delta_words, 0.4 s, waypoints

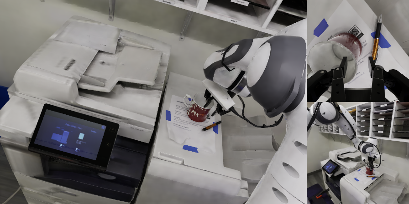R 388 661 669, -7 99 11, 59 13 -79, 45. Camera 727, 15 70 70, 98 -21 0

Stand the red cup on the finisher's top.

R left 1 down 5 away 1 tipaway 0 close 39
